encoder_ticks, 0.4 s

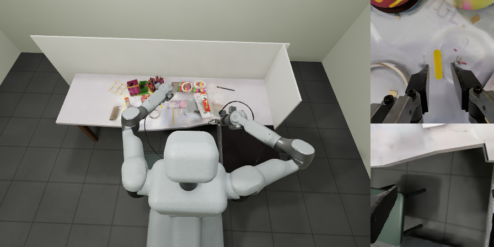R joints 11 27 -62 104 129 -33 34, 507 -181 111, 31 32 -90, 9 -95 -30, 100. L joints -14 -73 66 -42 -148 14 -63, 712 230 45, 26 22 -94, 64 -77 0, 24. Camera -164 10 1328, 48 1 -88, 4 -100 1
2173,2353,1338,3228,3519,1671,2438,100,1893,1215,2794,1568,360,2208,1330,24

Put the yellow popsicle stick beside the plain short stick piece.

2173,2353,1338,3228,3519,1671,2438,100,1911,1202,2797,1593,369,2211,1351,24
